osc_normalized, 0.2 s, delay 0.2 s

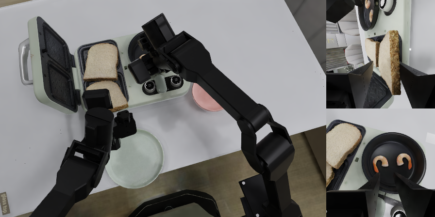R 521 -62 115, 54 19 -82, 34 -94 0, 26. L 403 106 122, 81 -11 -57, -57 8 -82, 44. Camera 148 -2 766, 31 -7 -95, -23 -97 -1

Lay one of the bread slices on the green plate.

[0.000, 0.000, 0.000, 0.000, 0.000, 0.000, 0.40, 0.003, 0.004, 0.005, 0.000, 0.000, 0.000, 0.65]
